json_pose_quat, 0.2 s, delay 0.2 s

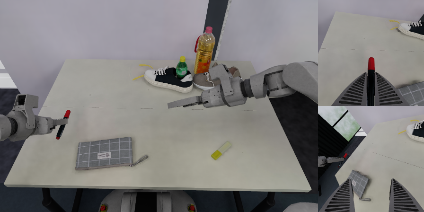R 547 -123 220, 26 77 -58, 56 -61 -56, 94. L 539 326 133, 65 -23 -72, -14 -97 19, 16. Camera -10 -32 815, 68 -2 -73, -1 -100 2
{"right": {"position": [0.547, -0.123, 0.220], "rotation": [0.385, -0.862, -0.217, -0.248], "gripper": 0.094}, "left": {"position": [0.539, 0.326, 0.133], "rotation": [0.115, 0.927, -0.030, 0.357], "gripper": 0.016}}

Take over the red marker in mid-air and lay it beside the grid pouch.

{"right": {"position": [0.546, -0.123, 0.220], "gripper": 0.096}, "left": {"position": [0.523, 0.387, 0.060], "rotation": [0.030, 0.955, -0.081, 0.284], "gripper": 0.000}}
